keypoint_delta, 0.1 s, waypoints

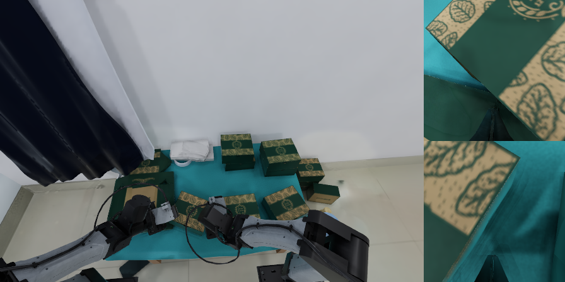R -17 809 239, -31 86 40, 94 22 26, 0. L -189 773 271, 45 72 53, 38 39 -84, 0. Camera 833, -2 78 62, 100 3 0

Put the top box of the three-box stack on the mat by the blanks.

R506489495498497505498497505 L486481530528494474535494476
